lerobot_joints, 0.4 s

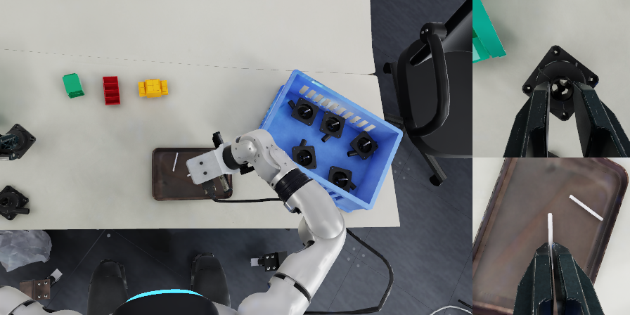R joints -74 -56 73 15 24 -2 61, 283 -83 42, -8 51 -86, 93 34 12, 2. L joints -63 66 -30 38 -50 69 -31, 349 288 74, 45 -23 -86, -9 -97 22, 17. Camera 141 3 860, 20 -19 -96, -6 -98 18
{"right_j1.pos": -74.3, "right_j2.pos": -55.9, "right_j3.pos": 73.3, "right_j4.pos": 15.3, "right_j5.pos": 24.2, "right_j6.pos": -2.2, "right_j7.pos": 60.7, "right_grip.pos": 2, "left_j1.pos": -63.3, "left_j2.pos": 65.8, "left_j3.pos": -29.8, "left_j4.pos": 38.1, "left_j5.pos": -50.2, "left_j6.pos": 68.9, "left_j7.pos": -30.6, "left_grip.pos": 21}

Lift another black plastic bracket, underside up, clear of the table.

{"right_j1.pos": -72.6, "right_j2.pos": -74.3, "right_j3.pos": 70.2, "right_j4.pos": -24.5, "right_j5.pos": 7.1, "right_j6.pos": 9.0, "right_j7.pos": 30.1, "right_grip.pos": 0, "left_j1.pos": -51.9, "left_j2.pos": 66.6, "left_j3.pos": -17.7, "left_j4.pos": 34.1, "left_j5.pos": -67.6, "left_j6.pos": 66.8, "left_j7.pos": -44.0, "left_grip.pos": 0}
